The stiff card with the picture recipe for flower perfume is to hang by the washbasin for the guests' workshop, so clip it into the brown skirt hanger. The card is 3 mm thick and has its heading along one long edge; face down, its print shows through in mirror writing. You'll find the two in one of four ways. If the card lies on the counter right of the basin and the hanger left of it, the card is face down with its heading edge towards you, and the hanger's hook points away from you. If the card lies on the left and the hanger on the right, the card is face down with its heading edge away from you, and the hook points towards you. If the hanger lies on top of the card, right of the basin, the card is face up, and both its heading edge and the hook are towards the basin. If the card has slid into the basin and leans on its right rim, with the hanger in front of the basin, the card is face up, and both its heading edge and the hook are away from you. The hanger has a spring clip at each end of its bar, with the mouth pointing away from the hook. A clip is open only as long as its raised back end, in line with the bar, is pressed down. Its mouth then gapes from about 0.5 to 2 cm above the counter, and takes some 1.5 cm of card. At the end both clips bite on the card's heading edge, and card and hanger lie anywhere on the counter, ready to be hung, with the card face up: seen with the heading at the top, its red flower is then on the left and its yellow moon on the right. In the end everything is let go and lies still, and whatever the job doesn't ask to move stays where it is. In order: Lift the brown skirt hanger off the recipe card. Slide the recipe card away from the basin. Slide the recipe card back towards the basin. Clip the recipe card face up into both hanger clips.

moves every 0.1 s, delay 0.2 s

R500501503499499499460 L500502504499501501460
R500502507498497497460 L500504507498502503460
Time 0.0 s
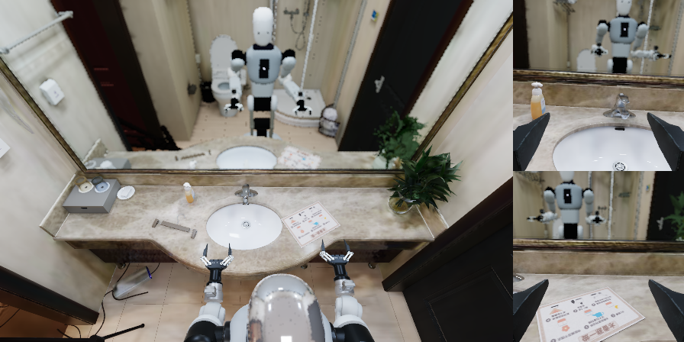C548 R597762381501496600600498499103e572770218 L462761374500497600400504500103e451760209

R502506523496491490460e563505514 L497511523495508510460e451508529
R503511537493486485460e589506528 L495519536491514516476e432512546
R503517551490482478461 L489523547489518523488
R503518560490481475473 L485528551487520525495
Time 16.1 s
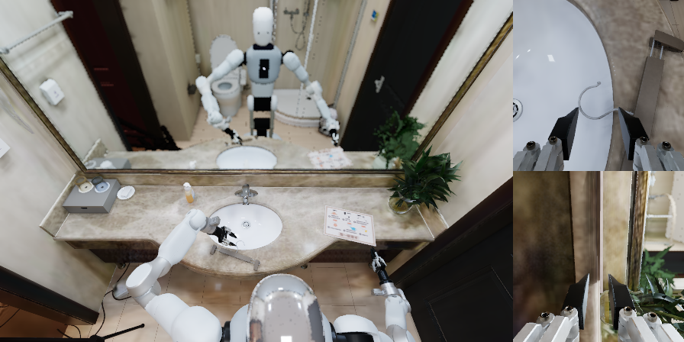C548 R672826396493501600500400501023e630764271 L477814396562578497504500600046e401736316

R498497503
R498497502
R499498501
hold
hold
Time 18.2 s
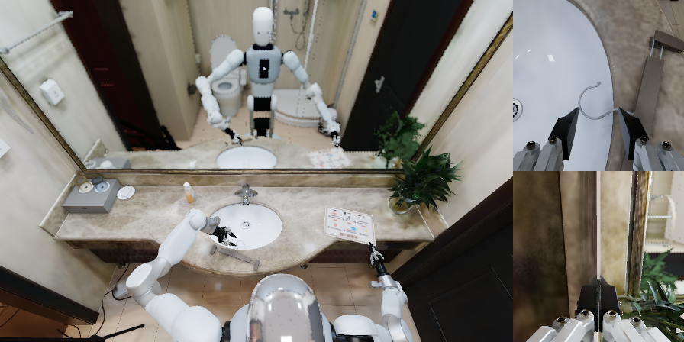C548 R671825405493500600500400500003e629765280 L477814396562578497504500600046e401736316

R487491492
R466494485500503500497
R455497480500506500497
R439499475501506501497e486501441
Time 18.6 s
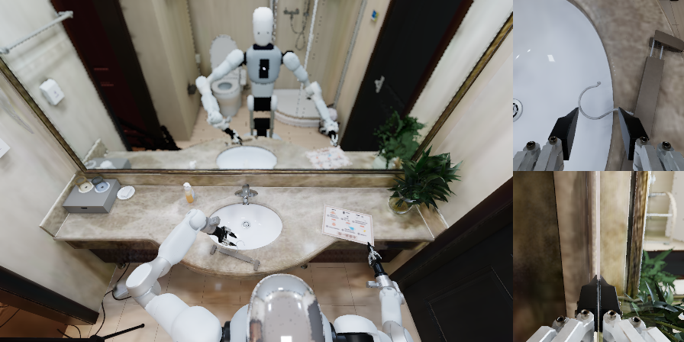C548 R667823404496501600500400501003e629766270 L477814396562578497504500600046e401736316

R434500473501507501497e481501447
R429501472500507501497
R429500472500508502497
R430499472500508502497
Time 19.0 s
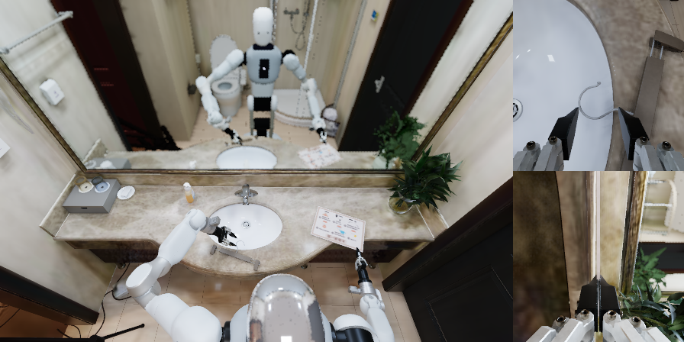C548 R646822394508500600499400500003e623767249 L477814396562578497504500600046e401736316

R429499473500508502497
R429500473500508501497
R430500474501508501497
R441500478500507502497
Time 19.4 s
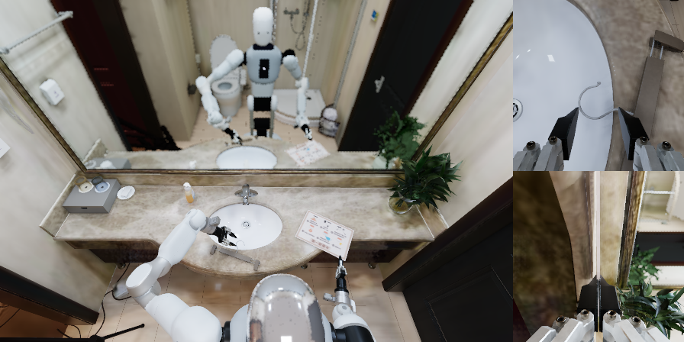C548 R619822383520500598499400501003e609770235 L477814396562578497504500600046e401736316

R451501482500506502497
R472504489500503501497e471505493
R485509494e480504498
R500507497500502500521
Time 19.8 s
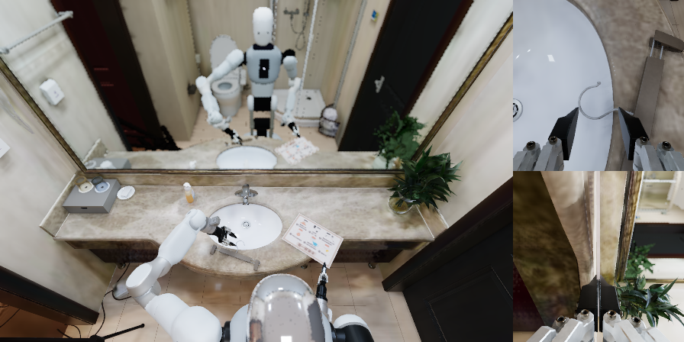C548 R597823374529500596499400501003e595773228 L477814396562578497504500600046e401736316

R502503499500501500521
R503499500501500500517
R503499500501500500506
R513500508500490499500
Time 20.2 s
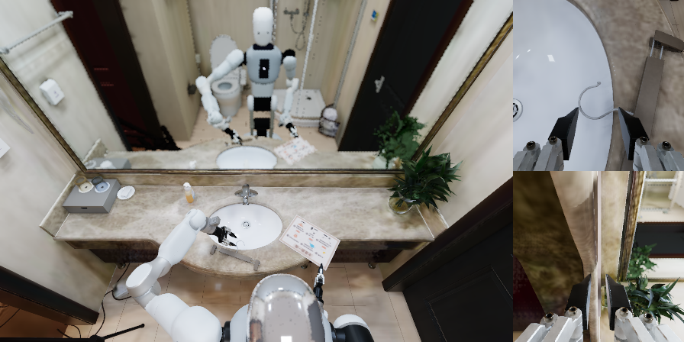C548 R595825373530501595501400501020e591774228 L477814396562578497504500600046e401736316

R522500516500481499500
R536499524500473498500
R537498531500467498500
R540496536501467496500
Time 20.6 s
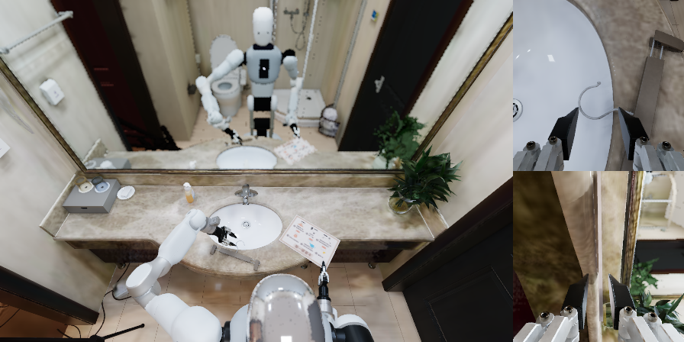C548 R598826377510501599503400501023e603771231 L477814396562578497504500600046e401736316

R537496539501470497500
R529499539500473498500
R526498539500475498500
R520498531501483498500
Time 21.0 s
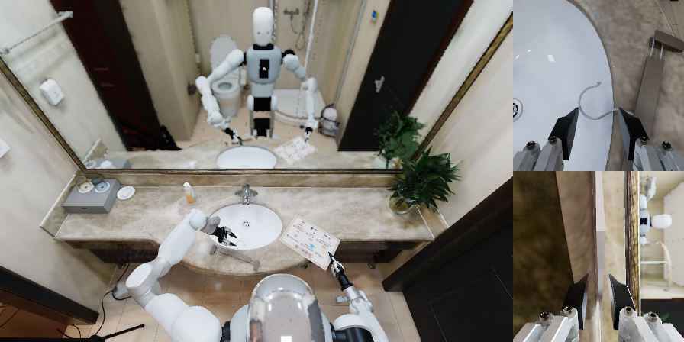C548 R607825390463500593502400501023e626765252 L477814396562578497504500600046e401736316

R518497525501491498500
R507500511500496499500
R504499506
hold
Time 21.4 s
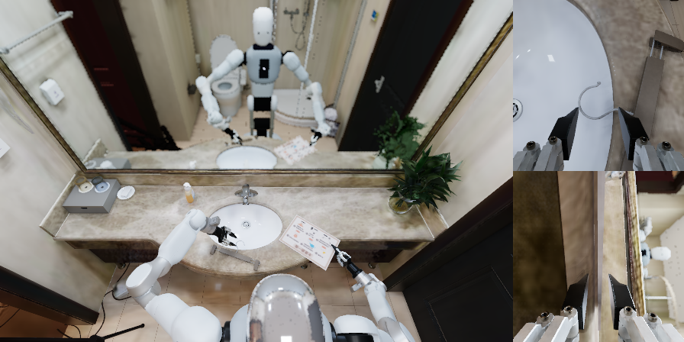C548 R613825400443501582500400500023e630764274 L477814396562578497504500600046e401736316

hold
hold
R500500499500500501476
R500500500500500501476
R500500500500500500486
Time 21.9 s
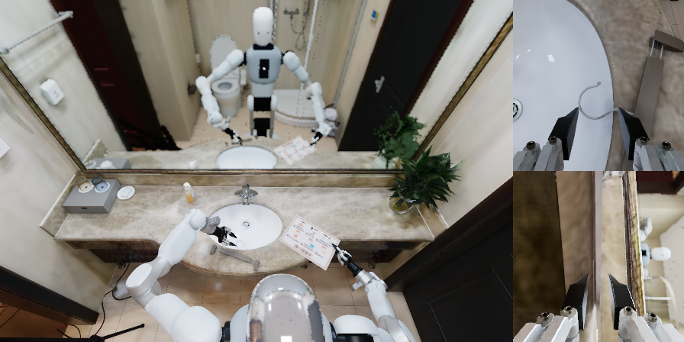C548 R613825400443501582499400500019e630764276 L477814396562578497504500600046e401736316

hold
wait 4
R490492491
R479485483
R473482478
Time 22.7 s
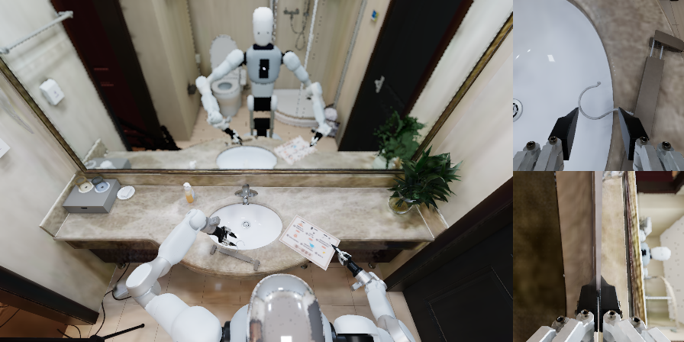C548 R613824400443501582499400500003e631764274 L477814396562578497504500600046e401736316

R473482479
R484488487e510488484
R494495495e507492497
R498499499
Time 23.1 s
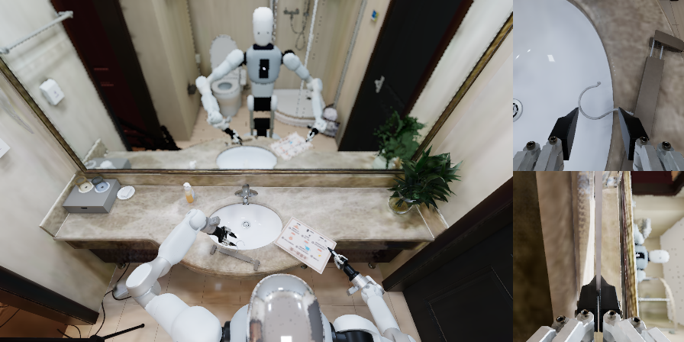C548 R604819393444501583499400501003e634761262 L477814396562578497504500600046e401736316

R499498501
R500497501
R500498501
R500498501
hold
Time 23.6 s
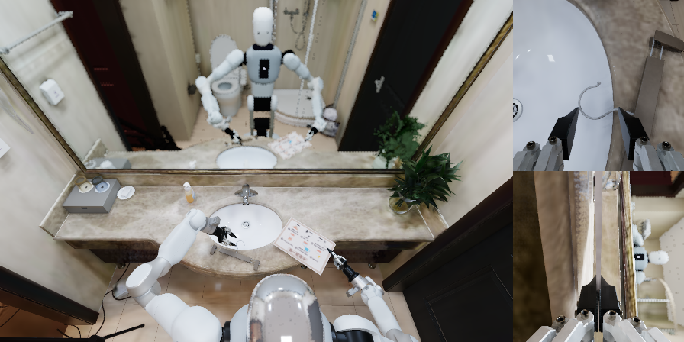C548 R603818392443501582499400501003e636759262 L477814396562578497504500600046e401736316

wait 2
R497498497498500503497
R494497494496501505497
R479493479488502515497
R467488467481503524497
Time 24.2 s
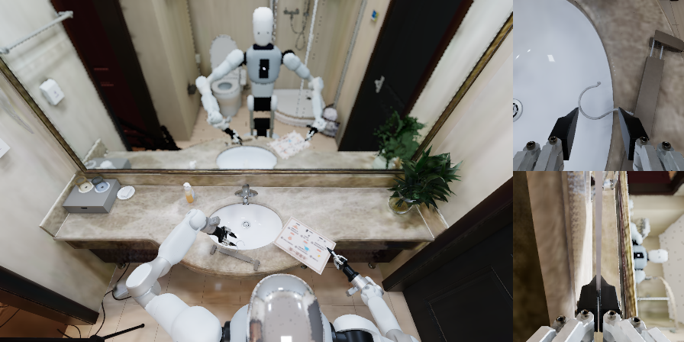C548 R603817392444500583502400502003e636758260 L477814396562578497504500600046e401736316

R450485454476502532497e514466458
R444484449473502536497e516461464
R436488446473499538497
R435488447474499539497
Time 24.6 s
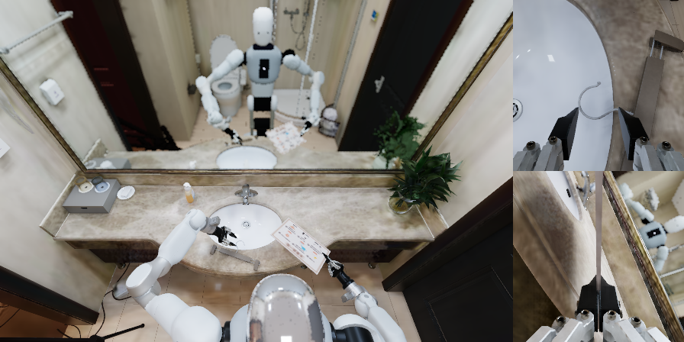C548 R591811381449505586540413529003e640750248 L477814396562578497504500600046e401735316

R435490451474497539497 Le498494501
R434492453474495539497 Le498493502
R435494457474493538497
R434495459474491537497
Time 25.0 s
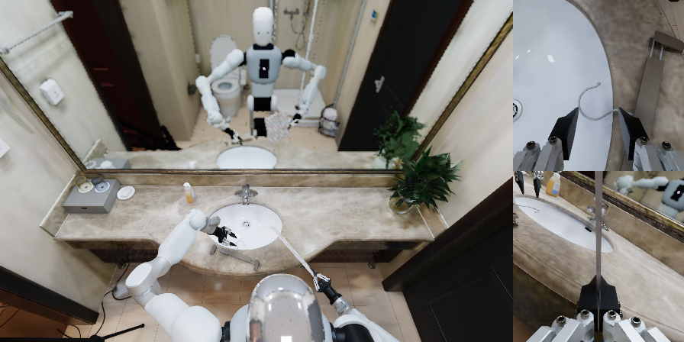C548 R567807361444509582576465555003e644740240 L477814396563578497504500600046e400735316

R434497464473489536497e493511498
R433497466473488535497e486520496
R434499471472487533497
R432502472471483530497
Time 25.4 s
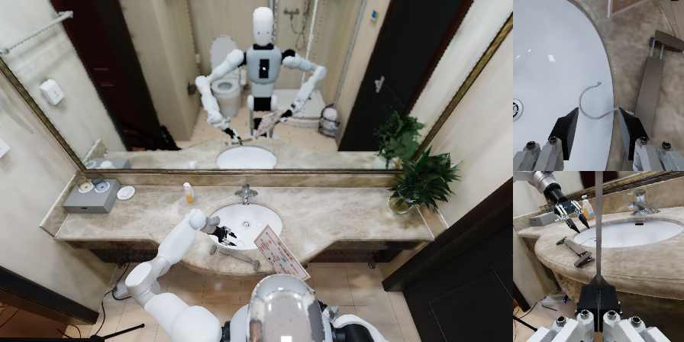C548 R541806344429509570569532565003e643741241 L477814396562578497504500600046e400734316

R433505476470480527497 L498500500
R433507478470479524497e474541518 L496500500
R433509483469477520497e470544525 L469500499500497501460
R433510485468475517497 L442500497500494502460
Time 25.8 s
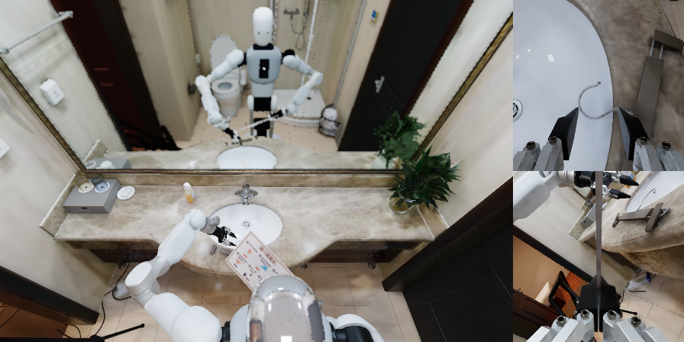C548 R514809330411504546530582549003e636753246 L477814396562578497505500600046e399733315

R442517494473476511497 L426504496500492503466
R450525500477478507497 L430506496500493502485
R469525507485486503497 L457508497500496502500
R484521511493493501497 L482508500
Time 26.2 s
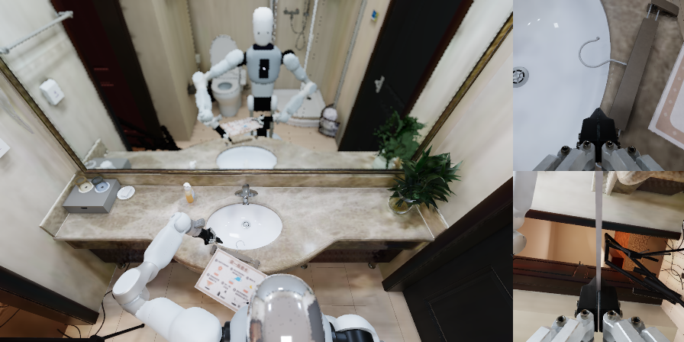C548 R489816321401500511501599510003e624769259 L455815394561579502498499600001e394730308

R495512507497497500497e497503524 L500504500
R498504503e503499515 L499502500
hold
hold
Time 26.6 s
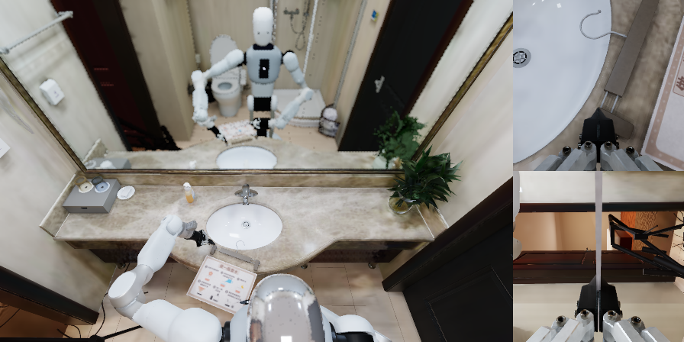C548 R483822324400499501499600499003e616775271 L447816393560580504495499600000e392728306

hold
hold
hold
hold
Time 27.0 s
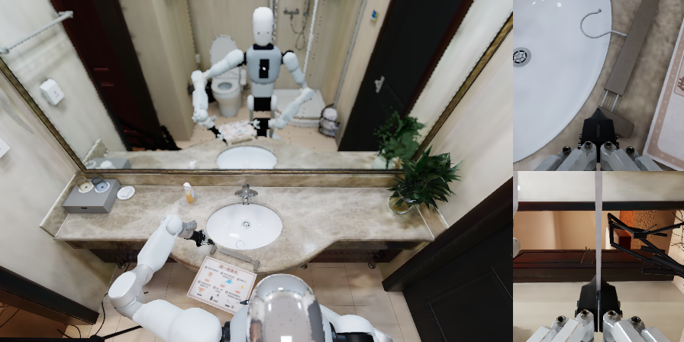C548 R483822323400499501499600499003e617775272 L447816393559580504495499600000e392729306

R501500501 L500506499
R501500502501501501497 L500510499
R502500503 L499514498
R501502503e508495516 L498516498
Re509493519 L498515497
R501502499 L497515495
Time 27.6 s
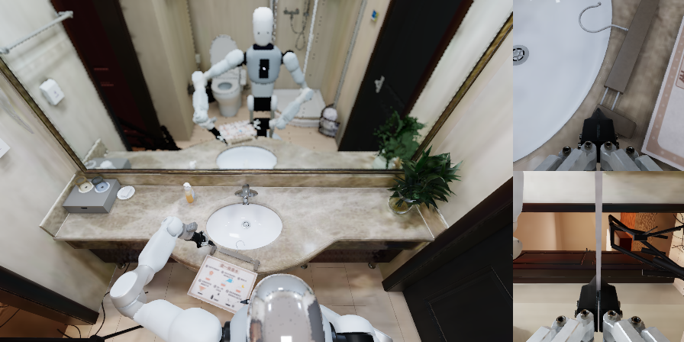C548 R483822325400498503498600500003e617774273 L447820393560580504495499600000e392730306

L497512494
R499501500 L497509493
R494500504500504500497e502498504 L497508493
R489500507500508500497e500500499 L497508493
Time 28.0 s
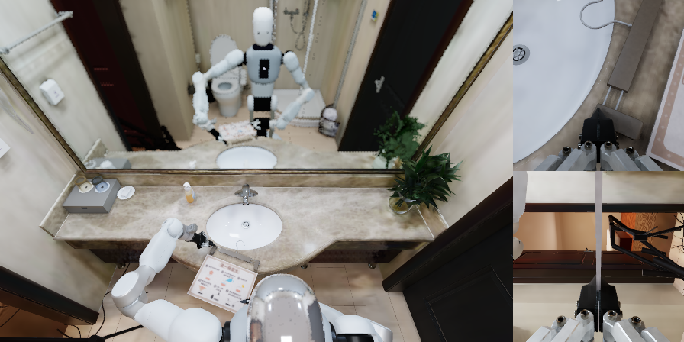C548 R483822325400498502498600500003e619773277 L447822394560580505495498600000e393731306

R490499501500506500497 L497508493
R492498499499504500497 L497508493
R495498499 L497507493
R498497501 L497505494
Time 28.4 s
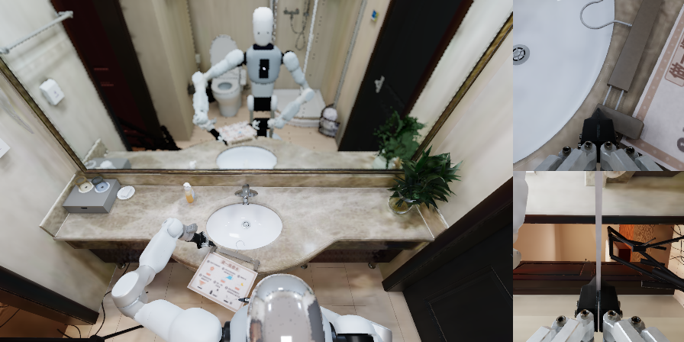C548 R480823327401499511499600500003e619773277 L447822394560580505495498600000e393731306

R499498501 L498494495
L499483497
L507480497499502501500
R499498500 L516481496500503500500
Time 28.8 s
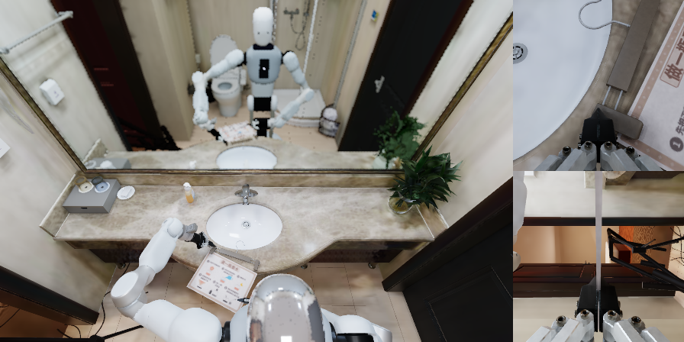C548 R480823327401500512500600500003e618773276 L446821393560580504495499600000e393730306

Re502498506 L539487487501508501500
Re503498507 L555490479501511502500
L571493473501514502500
L572495471501515503500
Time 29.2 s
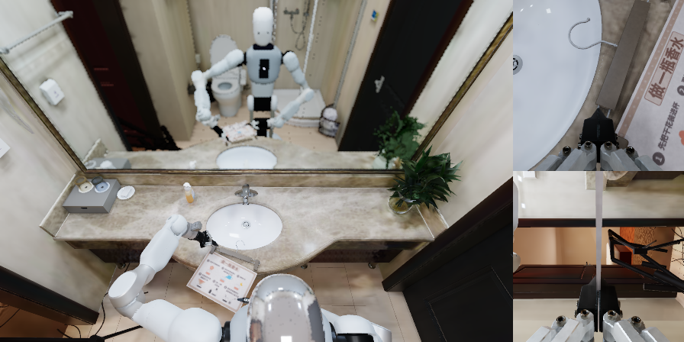C548 R479822327401499512499600500003e618773276 L455815389558582499501500600000e392729307

L573497471501516503500
L572498472501515502500
L567501472501514502500
L562503474501513503500
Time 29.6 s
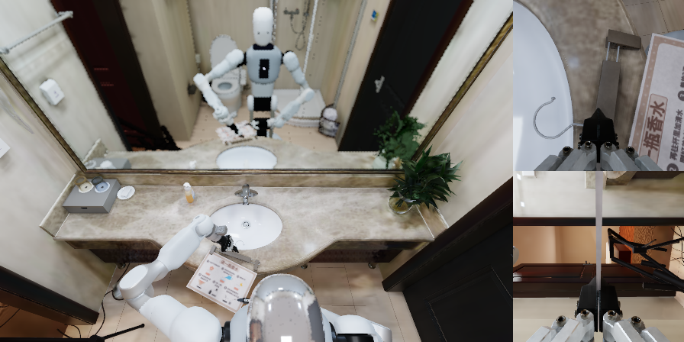C548 R479822327401499512499600500003e619773277 L484815380552584489521500598000e398732314

L542501482500509502500
L524499490500505500500
L506501498
L503500499
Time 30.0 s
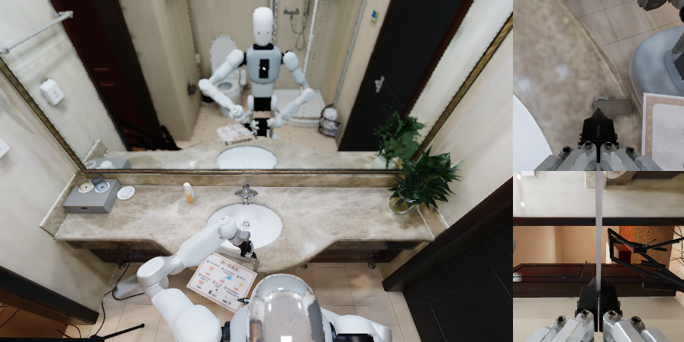C548 R479822327401499512499600500003e619773277 L505816372548586482536500593000e407737323

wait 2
L499501499
R500499500 L499502499
L498506498
R500499500 L498509497
L497512498
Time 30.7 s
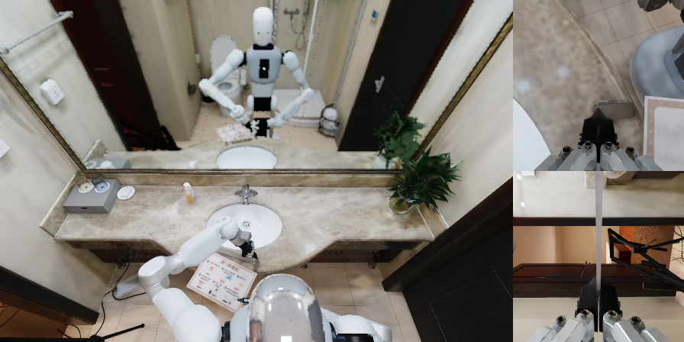C548 R479822327401499512499600500003e619773277 L506816371548586482536500593000e407737323

L498514499
L498514499e501499502
L498513498e501499502
L496510497
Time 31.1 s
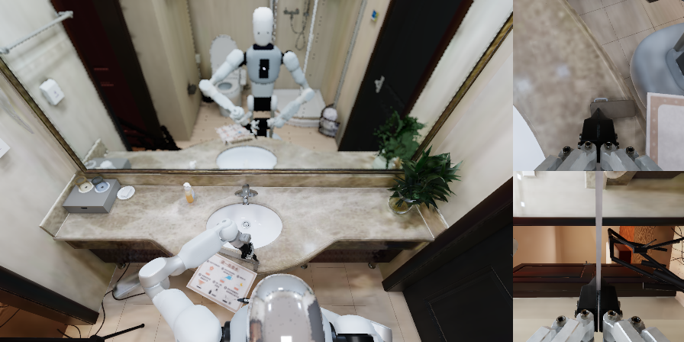C548 R479822327401499512499600500003e619773277 L506821371548586482536499593000e407738323

L495508496
R503500502500499499497 L495508496
R505500504500498499497 L495508496
R511500509500495500497 L495507496
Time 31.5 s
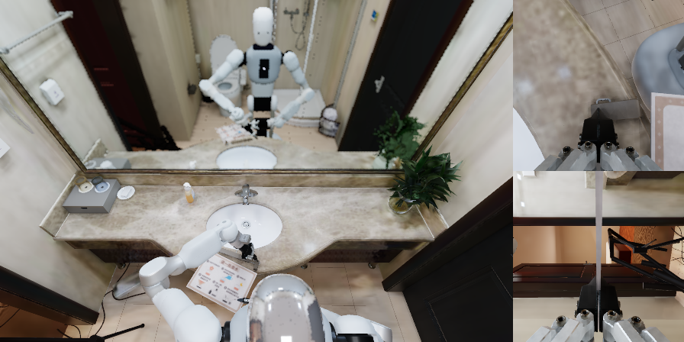C548 R480822327401499511499600500003e619773278 L506822371549586482537498593000e407738323

R516500513501493500497e506492527 L495507495
R513501512501494499497e506492526 L495507495
R509502508501496499497 L495507495
R504502503 L495506496
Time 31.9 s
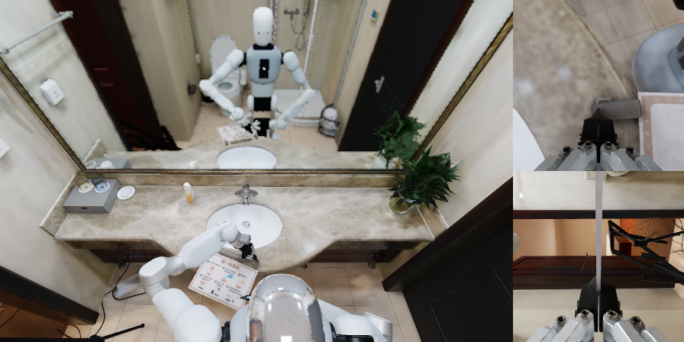C548 R484822330400499504499600500003e621771283 L506822371549586482537498593000e407738323

R501502501 L496505496
Re503496509 L497495496
Re503495511 L498485497
L485463504
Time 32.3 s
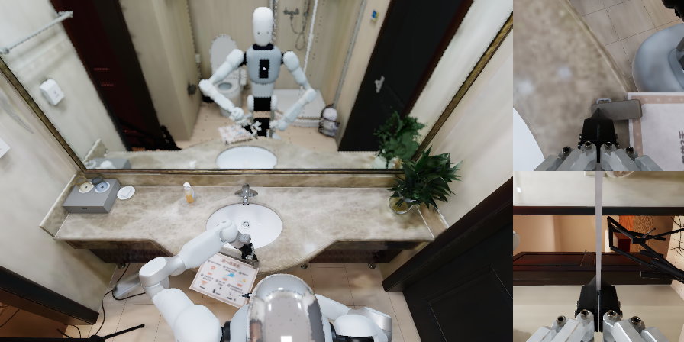C548 R485822331400500502500600500003e621770287 L506822371548586482536499593000e407737323

R501498501 L472444510
L469448515
L475461510
Re502497508 L487481503e492484499
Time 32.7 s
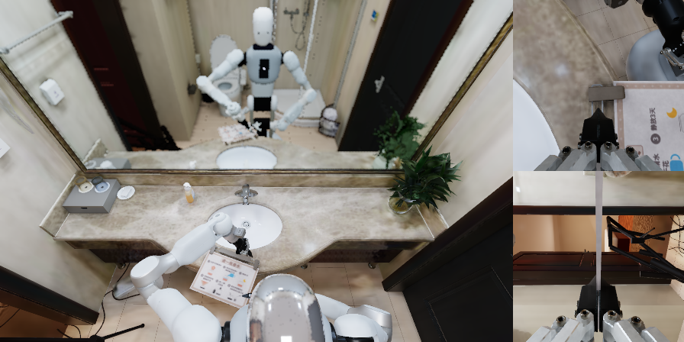C548 R485822331400500502500600500003e622769289 L498807373547586481536501593000e403731322

Re501497507 L496492503e497490501
hold
hold
hold
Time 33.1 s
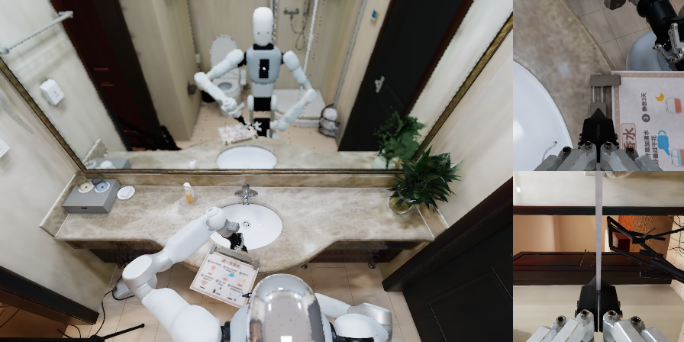C548 R485822331400500502500600500003e623768290 L493800374548586482536500593000e399725320

hold
R500492501
R501484501
R511471511500504500497
R521463521500507500497
R538474536501512500497
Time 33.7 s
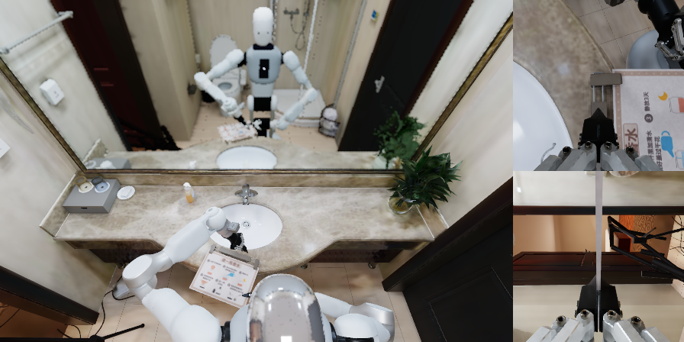C548 R486818332400500503500600500003e625766290 L493800374548586482536500593000e399725320

R549490546501516500497
R557501551500518500497
R558503552500518500497
R559505552500518499497
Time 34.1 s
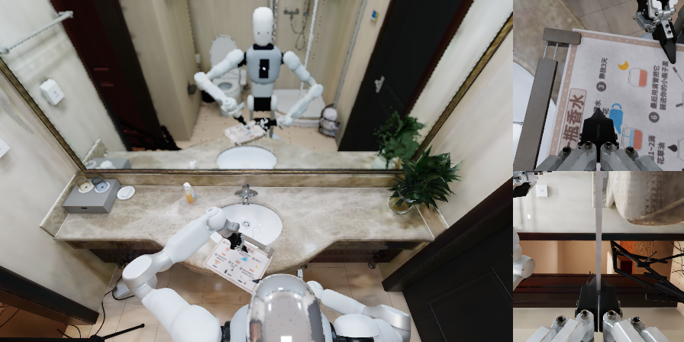C548 R501808348402499521499600500003e634759286 L493800374548586482536500593000e399725320

R560504551499519499497
R560503550499519499497
R560503549500518499497e503499486
R559503549500518499497e500502486
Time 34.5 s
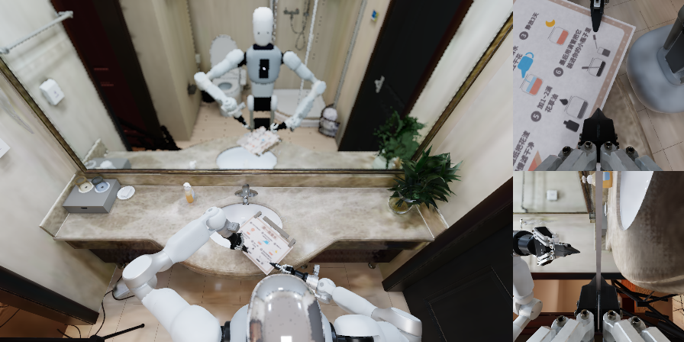C548 R524809370411499546498600500003e639755282 L493800374548586482536500593000e399725320

R560503549500519500497
R558503546500519500497
R558502546500519499497
R554503541499517499497
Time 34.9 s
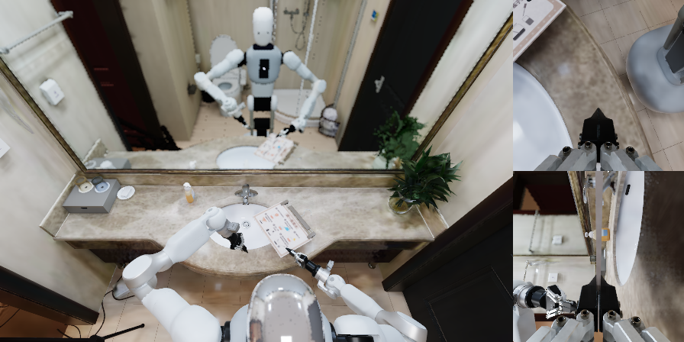C548 R547809391426499567499600500003e640754278 L493800374548586482536500593000e399725320

R549502538499515499497e494507496
R533505526494510496497e500500495
R520506515489507493497
R508502505492503494522
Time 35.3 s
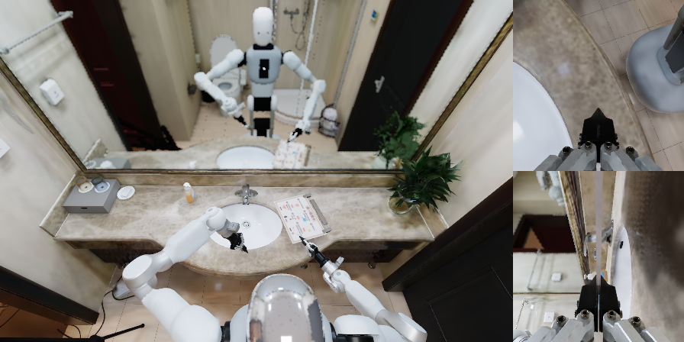C548 R567810408443502582501600498003e639755277 L493800374548586482536500593000e399725320

R502498501496500497522
R503507496492500495518
R506512493487500492506
R517514471481500488500
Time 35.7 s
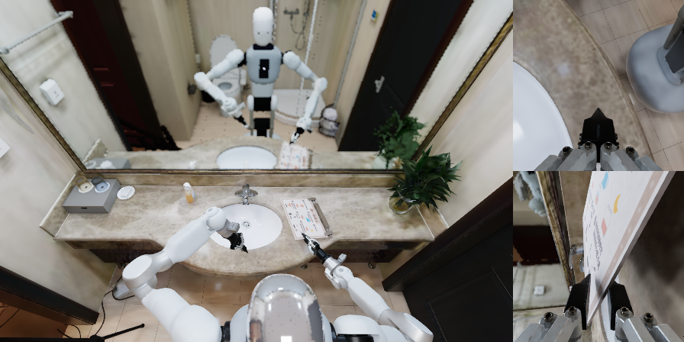C548 R570813410447516583508599486021e642751276 L493800374548586482536500593000e399725320

R528517452476499485500
R530499449482499489500
R526478457491499494500e523440480
R515472474496499496500e514454486
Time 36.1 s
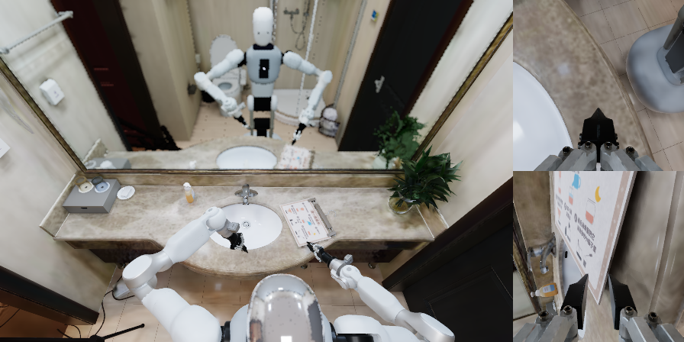C548 R579819397452547575524589460024e651736273 L493800374548586482536500593000e399725320

R505472489498500498500
R500483497
R501496498
R502503498
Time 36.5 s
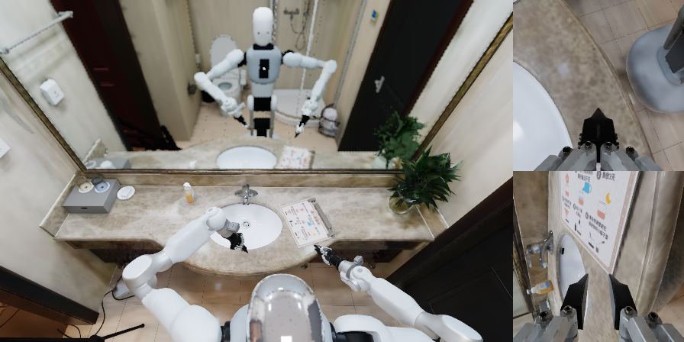C548 R584808389454552572528585456024e657719268 L493800374548586482536500593000e399725320

R502502499
R502502499
R501502499
R501502500
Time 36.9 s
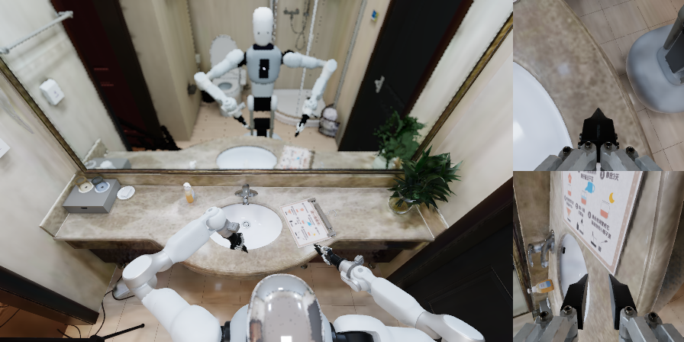C548 R584807389454552572528585456024e657718268 L493800374548586482536500593000e399725320

hold
hold
hold
hold
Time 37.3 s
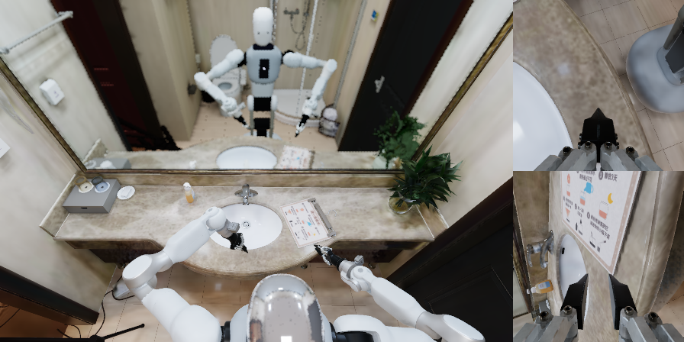C548 R584808389454553572528585456024e657718268 L493800374548586482536500593000e399725320

hold
hold
hold
hold
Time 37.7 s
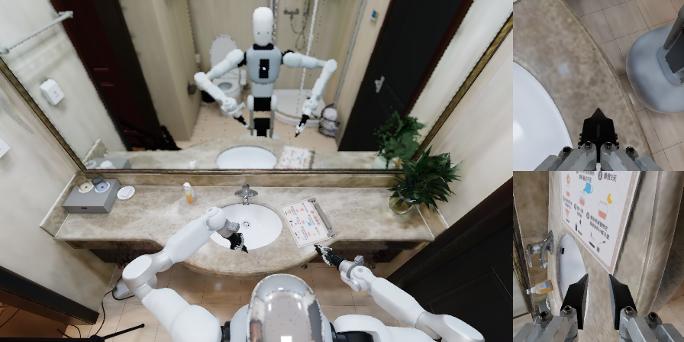C548 R584808389455553572528585455024e657718268 L493800374548586482536500593000e399725320

hold
hold
hold
hold
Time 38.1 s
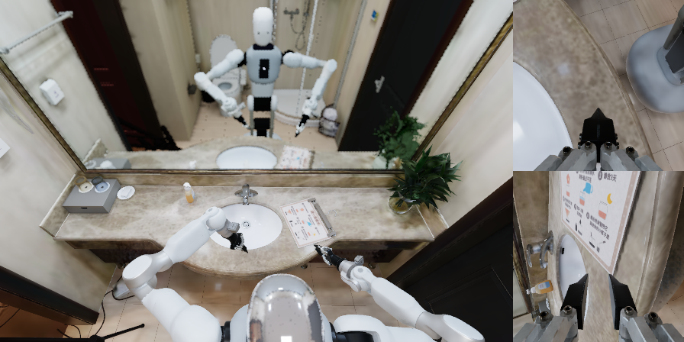C548 R584808389455553572528585455024e657718268 L493800374548586482536500593000e399725320

done
